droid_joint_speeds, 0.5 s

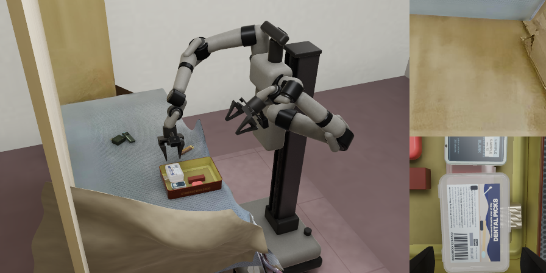R joints -76 17 -83 -80 44 39 -36, 459 58 112, 3 34 -94, 100 -5 1, 53. L joints 52 71 126 -141 5 -66 -67, 279 261 358, 79 0 -62, -3 100 -4, 89. Camera 829 1504 1233, -28 -78 -56, -94 33 0

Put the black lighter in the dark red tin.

[0.01, 0.00, 0.00, 0.06, -0.09, -0.04, -0.06, 0.41, 0.00, 0.00, 0.00, 0.00, 0.00, 0.00, 0.00, 0.01]
